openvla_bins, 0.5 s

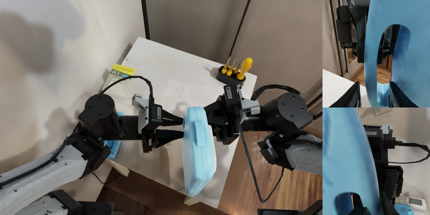R 64 25 494, -100 0 -9, -5 -89 45, 11. L 46 46 527, 100 0 5, 3 87 -48, 31. Camera 709, -2 -43 -90

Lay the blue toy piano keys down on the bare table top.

128 128 128 128 128 128 0 135 132 129 128 128 127 79
